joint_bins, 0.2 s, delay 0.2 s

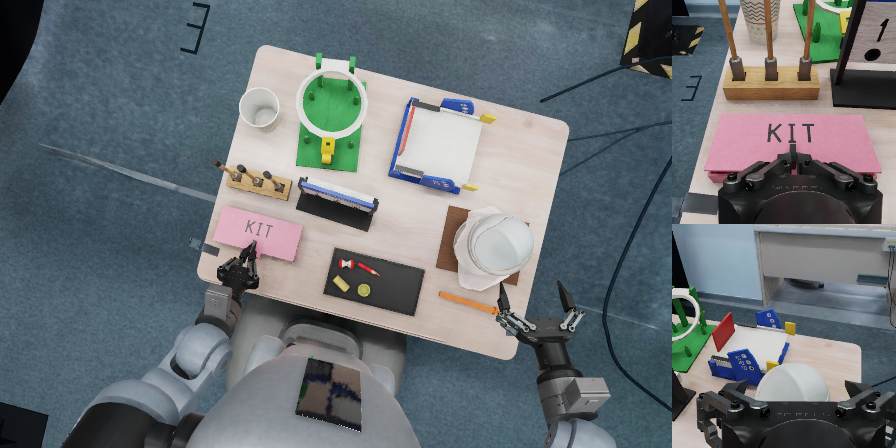R joints -117 72 70 137 26 -30 -31, 301 -323 276, 79 23 -57, 27 -96 -1, 103. L joints 116 -70 -22 -122 -20 18 -19, 220 222 54, 66 0 -75, 0 -100 0, 7. Camera 273 36 1138, 4 1 -100, 26 -97 0

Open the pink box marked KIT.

128 128 128 128 128 128 128 255 92 180 152 119 26 146 48 0
